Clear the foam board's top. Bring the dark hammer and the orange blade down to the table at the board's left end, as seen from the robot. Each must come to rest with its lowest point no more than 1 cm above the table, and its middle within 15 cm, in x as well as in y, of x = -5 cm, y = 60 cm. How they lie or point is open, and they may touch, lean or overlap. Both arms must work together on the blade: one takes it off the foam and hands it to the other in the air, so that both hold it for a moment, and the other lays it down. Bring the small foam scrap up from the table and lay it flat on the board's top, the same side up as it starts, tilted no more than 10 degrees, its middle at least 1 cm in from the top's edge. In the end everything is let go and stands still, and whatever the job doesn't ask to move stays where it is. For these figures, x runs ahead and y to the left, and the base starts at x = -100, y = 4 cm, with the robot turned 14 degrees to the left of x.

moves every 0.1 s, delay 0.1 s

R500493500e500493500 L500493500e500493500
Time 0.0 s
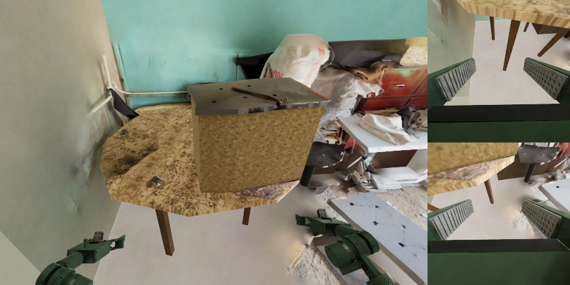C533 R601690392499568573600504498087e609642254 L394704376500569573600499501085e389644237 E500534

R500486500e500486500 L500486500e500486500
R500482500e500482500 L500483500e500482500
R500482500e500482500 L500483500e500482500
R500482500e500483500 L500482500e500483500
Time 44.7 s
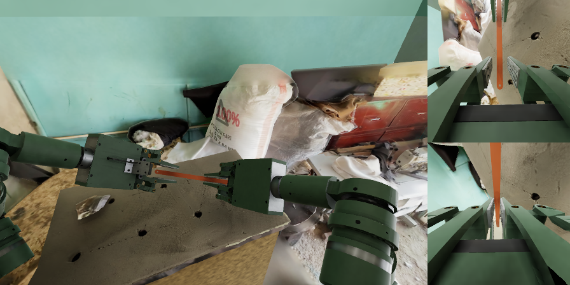C533 R496596348445554564486569429011e577615296 L473595352551566555486570430029e384596313 E500534

hold
hold
L500500500500499500471
L500500500500499500471
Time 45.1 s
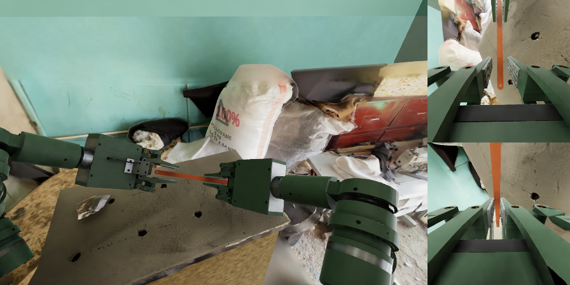C533 R496596348445554564486569429011e576616296 L473595352551566556487570429017e384596314 E500534

L500500500500500500484
L500499501500500500490
L500499500500500500490
L500500500500500500490
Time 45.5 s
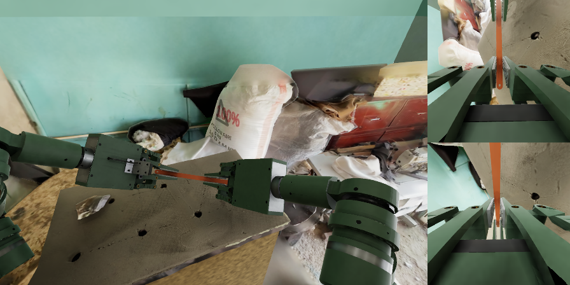C533 R496596348445554564486569429011e576616296 L473595352551566555486570430012e384596314 E500534

hold
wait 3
R500500500500500500519
R500500500500500500519
R500500500500500500515
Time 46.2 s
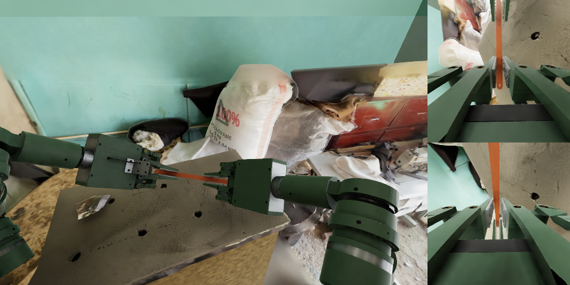C533 R496596348445554564486569429026e576616296 L473595352551566555487570429012e384596314 E500534

hold
hold
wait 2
R507498503 L492495501
R515497506 L484490501
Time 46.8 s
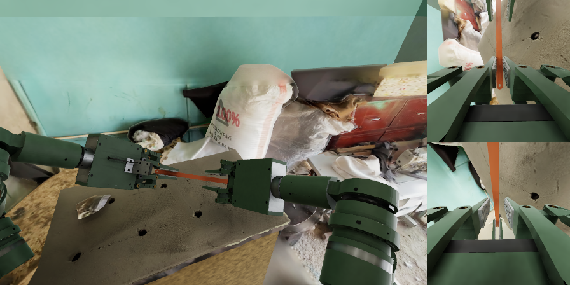C533 R496596348445554564486569429028e577616296 L473594352551566555486570429012e384595314 E500534

R525495510 L469490504497495504490
R532493513 L456491508494490508490
R525494511e504503499 L451490510494486511490
R518496507e499504497 L447492510493484513490e509470508
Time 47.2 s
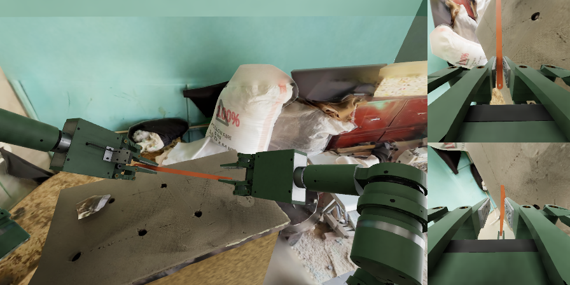C533 R508593353446554564486570430028e582616298 L454591355535576556489562422012e381586316 E500534

R508499502 L447494509494483509490e509482505
L449496507494481506490
L447499505493479502490
L447501504494479498490
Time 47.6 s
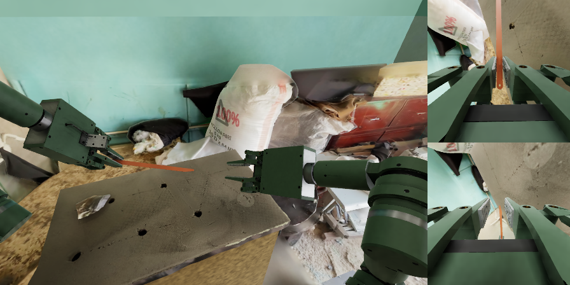C533 R510593354445554564486569429028e581617297 L430589358510584553507553415012e380579317 E500534

L447504503495478495490e487508495
Re494502496 L447506501495476493490e484511493
Re493502496 L448508499495475490490
L446508499495475489490
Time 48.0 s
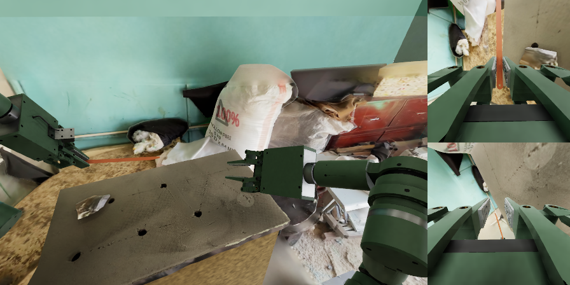C533 R510593354445554564486570429028e580617297 L406592359501588548543543421012e372581314 E500534

L447509498495475488490
L447510498495473488490
L446510498495473488490e465505481
L447510497496473488490e462502479
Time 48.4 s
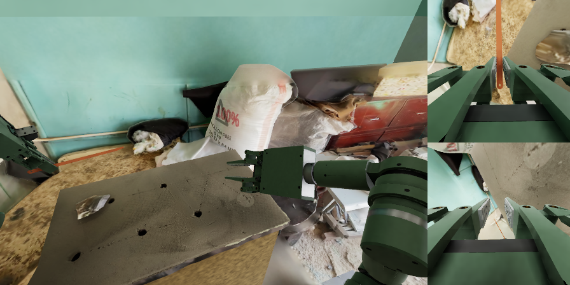C533 R511593354445554564486569429028e580617296 L382596358500591541578526443012e362585308 E500534

L445512496496473490490
Re493502496 L447514496496473490490
Re493502496 L450520494496473491490
L453526492497474492490e478515476
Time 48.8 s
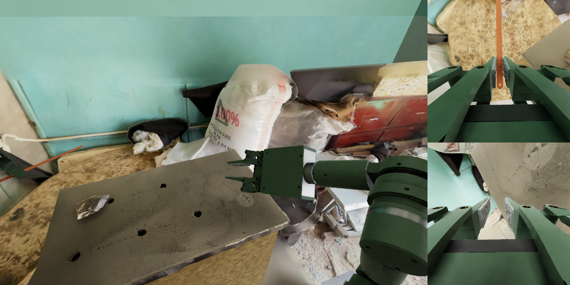C533 R510593354445554564486570429028e578618296 L359602356498593535597510480012e350590299 E500534

L459533490498476493490e480522473
L462539487498478494490
L472544485500482496490
L479549484501486498490
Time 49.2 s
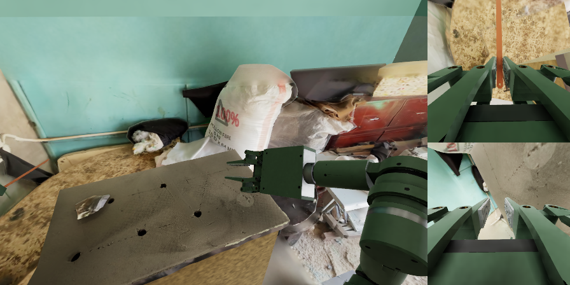C533 R510593354445554564486569429028e578618295 L344616352495594533599501510012e345599289 E500534

L487553482501490499490
L494553481502492499490
L500553482502495500490
L504554482502497501490
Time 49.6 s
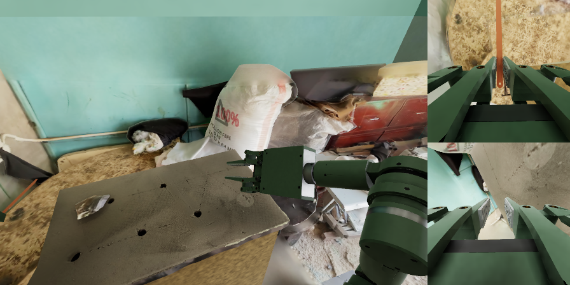C533 R510593354445554564486569429028e578618295 L339638345492593536597499525012e347618273 E500534

L505554481502498501490
L505554480502498501490
L505554480502498501490
L506554479502498501490
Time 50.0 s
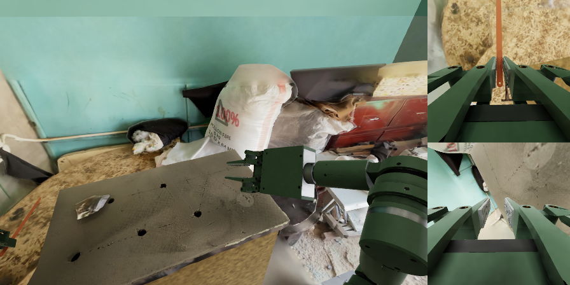C533 R510593354445554564486569429028e578618295 L341663338488591541596500528012e358635249 E500534

L506553480503498501490
L506554479502498501490
L506555478501498501490
L506553480502498501490
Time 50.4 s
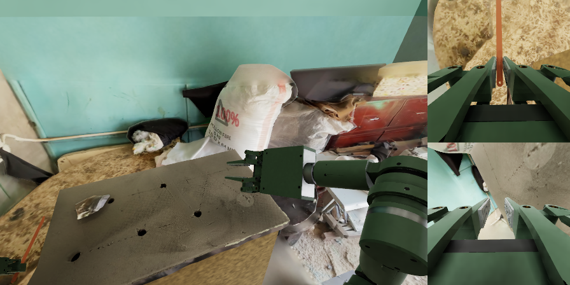C533 R510593354445554564486569429028e578618295 L343686330485588545595500531012e372642226 E500534

L506553479502498501490
L506554478502499501490
L506552480502499501490
L505549481502498500490
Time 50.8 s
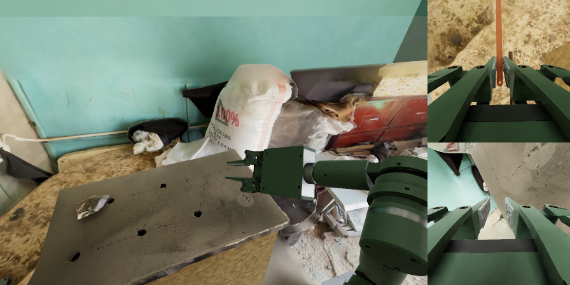C533 R510593354445554564486569429028e578618295 L345706324482585549594500533012e384642211 E500534

L504542486
L502535491501499500490
Re496501498 L501526496e512500499
Re496501498 L501522496
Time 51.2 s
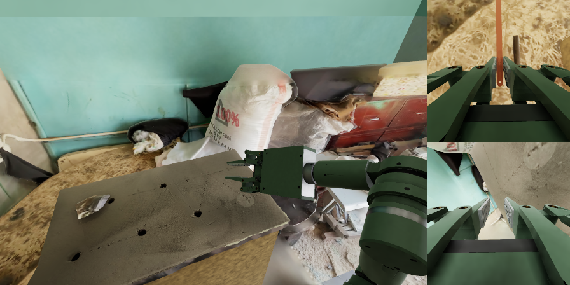C533 R510593354445554564486570429028e578618295 L346723320481584551594499535012e391641206 E500534

L501518499
L500517500
L500516500
L500515500
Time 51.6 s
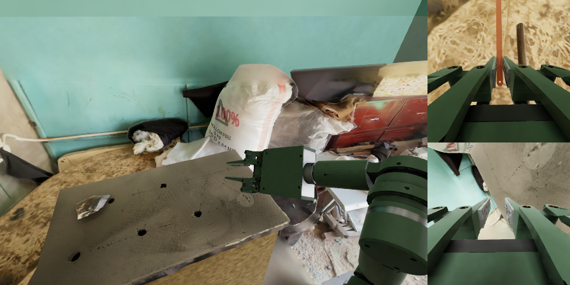C533 R510593354445554564486569429028e577618295 L347732319481584551594499535012e393642207 E500534

L500508500500500501515
L500501500500500501515
L500500500500500500514
L500499500500500500506
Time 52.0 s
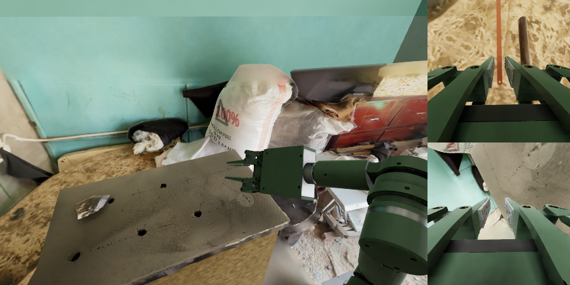C533 R510593354445554564486569429028e577618295 L347734319481584551594500535022e394642208 E500534

hold
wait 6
L500491500
L500482500
L500469496500500500506
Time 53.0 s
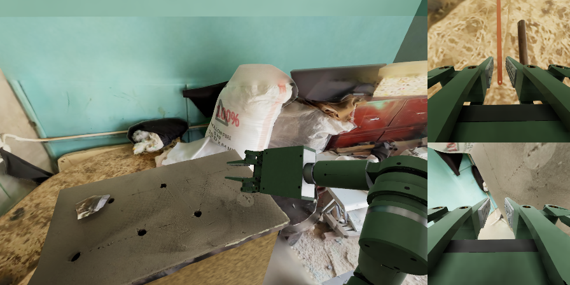C533 R510593354445554564486569429028e577618295 L347731319481584551594500535024e394642207 E500534

L500457492500500500506
L500456487500500500513
L500459483500500500511
L500470486500500500511
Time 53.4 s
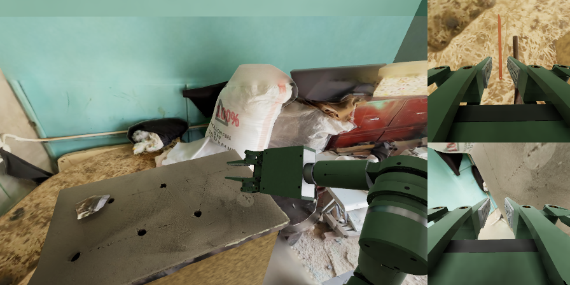C533 R510593354445554564486569429028e577618295 L347711313481584551594500535035e393639201 E500534

L500481491500500500506
L500491496
L500498499
hold
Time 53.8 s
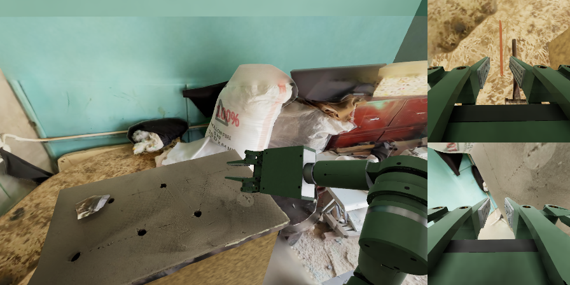C533 R510593354445554564486569429028e577618295 L347707311481584551594500535038e392637197 E500534

hold
hold
hold
hold
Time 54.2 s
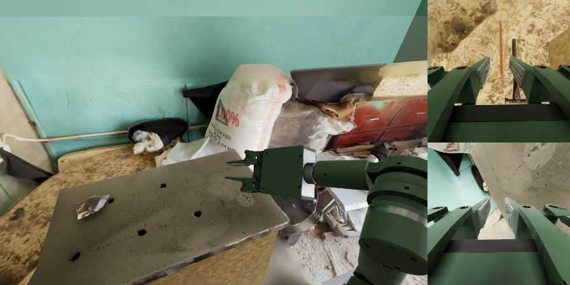C533 R510593354445554564486569429028e577618295 L347707311481584551594500535038e392637197 E500534

hold
hold
hold
hold
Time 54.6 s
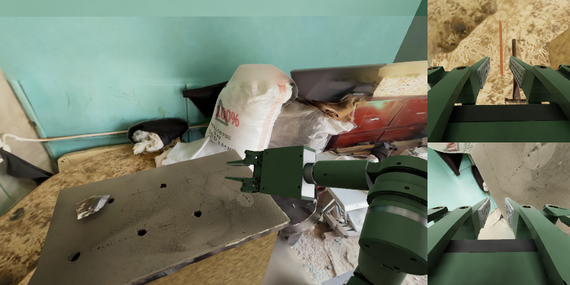C533 R510593354445554564486569429028e577618295 L347707311481584551594500535038e392637197 E500534

hold
hold
hold
hold
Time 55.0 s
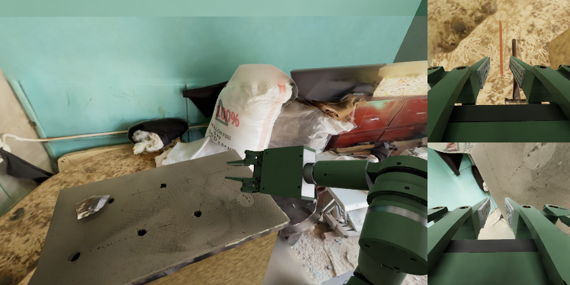C533 R510593354445554564486569429028e577618295 L347707311481584551594500535038e392637197 E500534

done
